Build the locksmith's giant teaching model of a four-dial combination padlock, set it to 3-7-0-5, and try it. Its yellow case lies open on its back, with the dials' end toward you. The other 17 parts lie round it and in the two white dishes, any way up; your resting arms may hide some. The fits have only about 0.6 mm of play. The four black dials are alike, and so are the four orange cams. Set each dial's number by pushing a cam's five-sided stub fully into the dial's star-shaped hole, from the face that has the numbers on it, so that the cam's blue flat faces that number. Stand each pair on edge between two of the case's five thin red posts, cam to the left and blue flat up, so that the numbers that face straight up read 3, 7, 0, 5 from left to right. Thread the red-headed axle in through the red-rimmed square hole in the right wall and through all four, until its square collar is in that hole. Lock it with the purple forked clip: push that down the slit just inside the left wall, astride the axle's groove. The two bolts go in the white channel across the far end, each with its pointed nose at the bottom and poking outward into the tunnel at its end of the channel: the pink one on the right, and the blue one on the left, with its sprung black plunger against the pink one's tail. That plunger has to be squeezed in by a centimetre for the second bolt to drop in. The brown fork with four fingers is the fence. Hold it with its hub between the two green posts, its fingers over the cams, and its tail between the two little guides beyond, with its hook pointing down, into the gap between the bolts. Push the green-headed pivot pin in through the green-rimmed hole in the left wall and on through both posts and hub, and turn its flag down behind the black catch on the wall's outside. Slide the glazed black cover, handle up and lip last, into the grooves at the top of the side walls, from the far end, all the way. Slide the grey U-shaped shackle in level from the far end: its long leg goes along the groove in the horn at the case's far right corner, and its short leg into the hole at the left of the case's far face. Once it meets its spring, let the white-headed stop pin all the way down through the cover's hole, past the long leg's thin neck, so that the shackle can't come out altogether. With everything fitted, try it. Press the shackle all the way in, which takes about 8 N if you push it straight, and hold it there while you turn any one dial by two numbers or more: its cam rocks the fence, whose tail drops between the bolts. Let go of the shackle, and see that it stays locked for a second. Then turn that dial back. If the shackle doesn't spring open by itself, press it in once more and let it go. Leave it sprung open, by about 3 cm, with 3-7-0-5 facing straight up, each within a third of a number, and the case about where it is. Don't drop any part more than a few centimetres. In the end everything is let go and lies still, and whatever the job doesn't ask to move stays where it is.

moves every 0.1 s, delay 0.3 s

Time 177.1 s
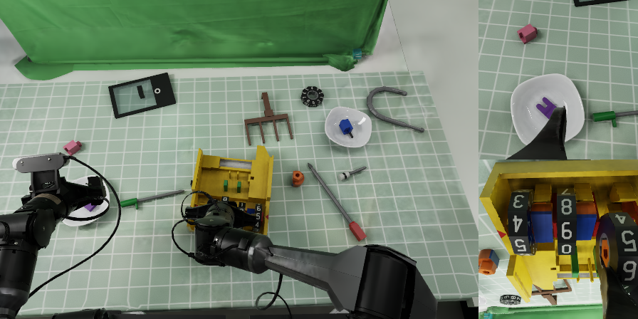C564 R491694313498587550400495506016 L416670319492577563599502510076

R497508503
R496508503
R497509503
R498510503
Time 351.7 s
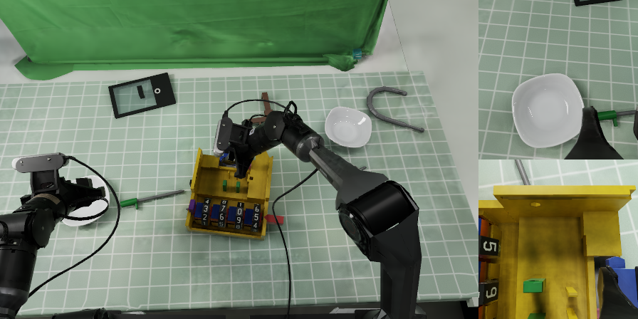C564 R488699349445582518515488598021 L416670319492577563599503510035

R498500498504499499490
R498500498504499498490
R499500498505499498490
R499500498505499498490
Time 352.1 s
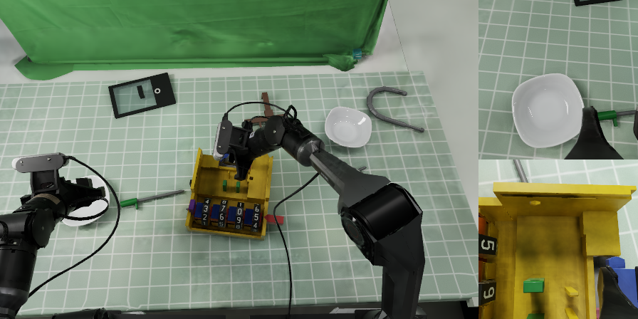C564 R488698349445581522515483597021 L416670319492577563599503510035

R499500498505499499490
R499500498505499499490
R499500498505498499490
R499500499504499499490
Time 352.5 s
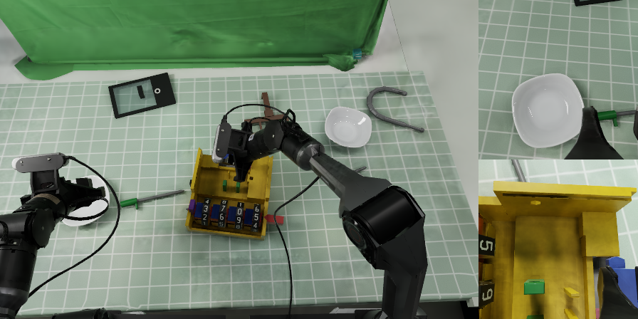C564 R488698349446580526515479597021 L416670319492577563599503510035

R498500499504499499490
R498500498504499499490
R498500498505499499490
R499500498505499498490
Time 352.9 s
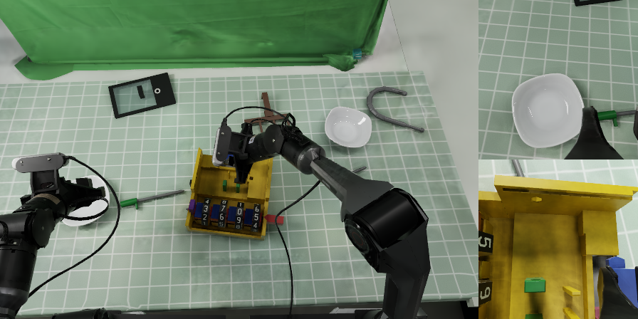C564 R488698349446579529514475596021 L416670319492577563599503510035

R499500499504499499490
hold
R499503499
R498506499
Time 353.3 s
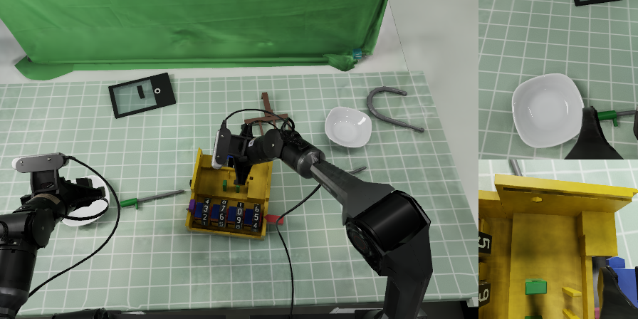C564 R488698349447578533514470594021 L416670319492577563599503510035

R498506499
R498505498
R498506498
R498507498
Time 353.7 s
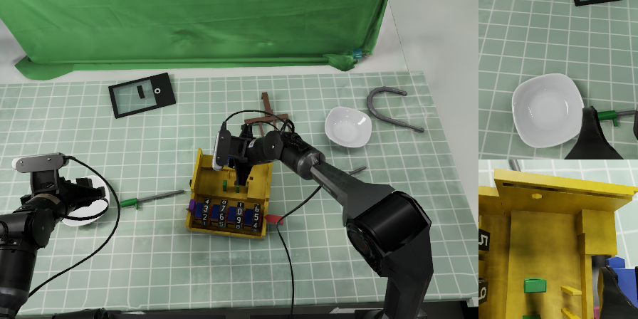C564 R488698349447578534513469594021 L416670319492577563599503510035

R498508498
R498509498
R498508496
R498508495
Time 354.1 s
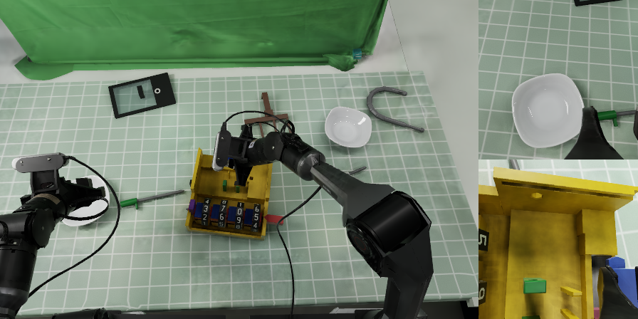C564 R488699349447577534513468594021 L416670319492577563599503510035

R497507494
R497506494
R497506494
R498505495
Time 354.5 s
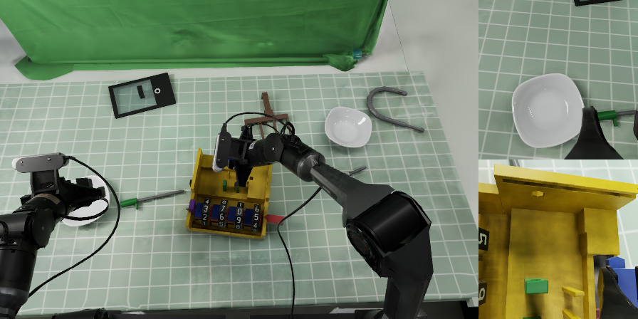C564 R488700348447577534513468594021 L416670319492577563599503510035

R498505497497500500490
R499505496495500500490
R499505497494500500490
R498505498494499500490
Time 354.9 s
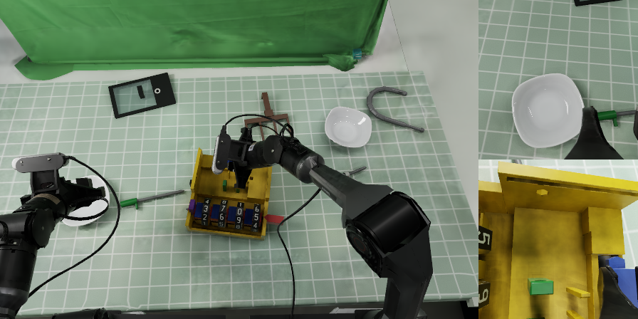C564 R488700348447578534514468594021 L416670319492577563599503510035

R498506498493500500490
R499506498493500500490
R499507498493500500490
R499507499493500500490
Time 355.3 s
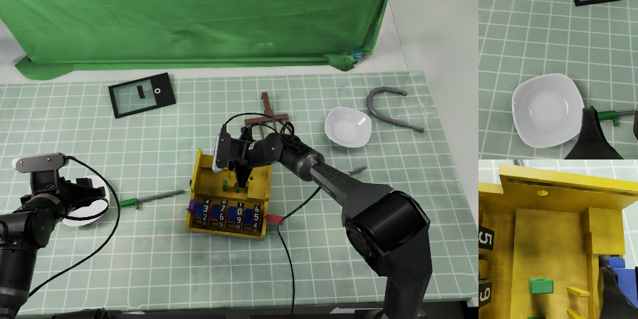C564 R488700348446578531513471595021 L416670319492577563599503510035

R499507499493500500490
R499507499493500500490
R499507499493500500490
R499507499493500500490
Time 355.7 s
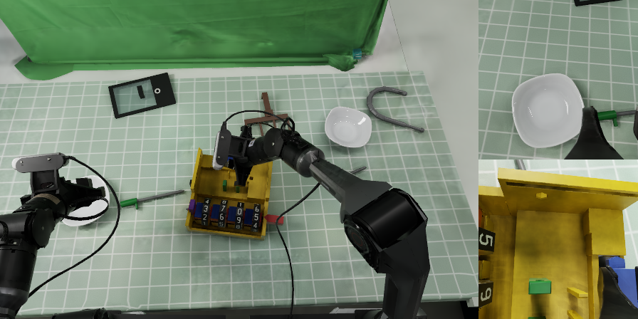C564 R487700348446579528513475596021 L416670319492577563599503510035

R500507499493500500490
R500507499493500500490
R499507499493500500490
R499507499493500500490
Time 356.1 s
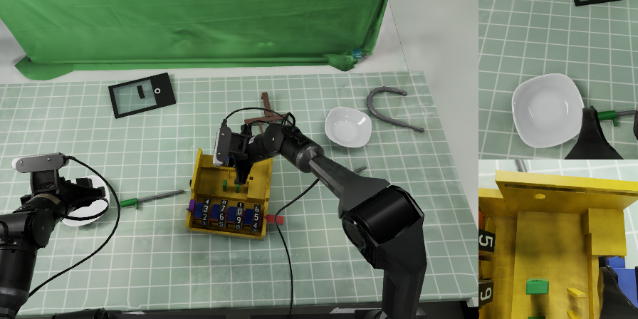C564 R487700348445580524513479597021 L416670319492577563599503510035

R499507499493500500490
R500507499493501500490
R500507499493501500490
R500507499493500500490
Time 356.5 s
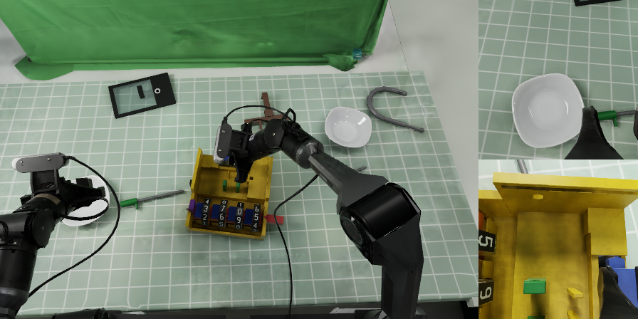C564 R487701349445581521513483598021 L416670319492577563599503510035

R499509501495500500490
R499511502497500500490
R499510501
R500508501
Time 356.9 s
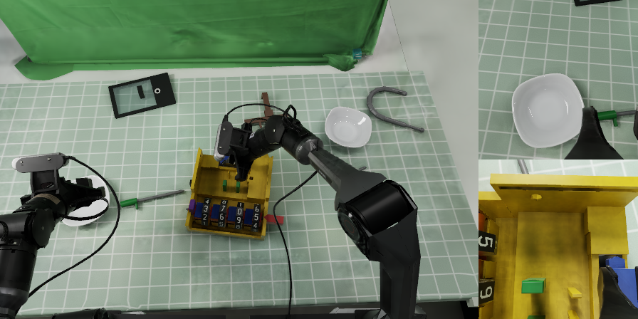C564 R488702349445582517513488598021 L416670319492577563599503510035

R499506500
R499506500
R499506500
R499506500
